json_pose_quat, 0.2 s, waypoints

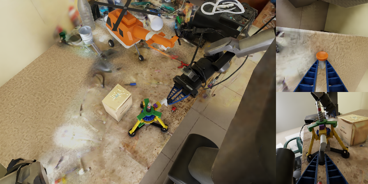R 221 -114 90, 25 93 -26, 94 -29 -16, 14. L 532 393 26, 49 8 -87, 85 20 49, 16. Camera 156 215 733, 27 -40 -88, -82 -57 0
{"right": {"position": [0.221, -0.114, 0.090], "rotation": [0.409, -0.665, -0.432, -0.451], "gripper": 0.014}, "left": {"position": [0.532, 0.393, 0.026], "rotation": [0.170, 0.603, 0.756, 0.190], "gripper": 0.016}}

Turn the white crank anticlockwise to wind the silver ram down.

{"right": {"position": [0.222, -0.114, 0.090], "rotation": [0.409, -0.665, -0.433, -0.451], "gripper": 0.000}, "left": {"position": [0.527, 0.391, 0.021], "rotation": [0.166, 0.605, 0.756, 0.185], "gripper": 0.000}}
